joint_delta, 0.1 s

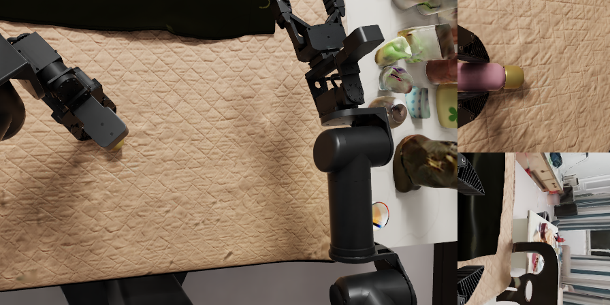R joints 3 -10 4 -95 -10 14 7, 563 -206 169, 93 21 -30, 21 -98 -3, 89. L joints -19 34 -42 -76 -29 -28 -79, 276 144 24, -35 -35 -87, -69 72 -1, 38. Camera 301 205 870, -9 -37 -92, 4 -93 37

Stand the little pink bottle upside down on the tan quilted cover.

R594428503365409543503467 L500500500500501501500484
